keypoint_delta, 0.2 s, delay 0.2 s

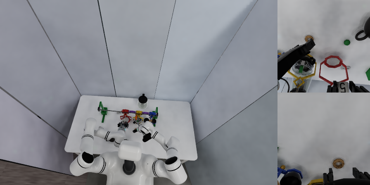R 18 1353 465, -19 94 30, -85 0 -53, 49. L -98 1242 484, 1 75 66, -100 4 -3, 27. Camera 1409, 2 84 54, 100 -3 0

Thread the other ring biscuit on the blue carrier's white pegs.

R500500499505501503498501498 L507497507526497504473502499
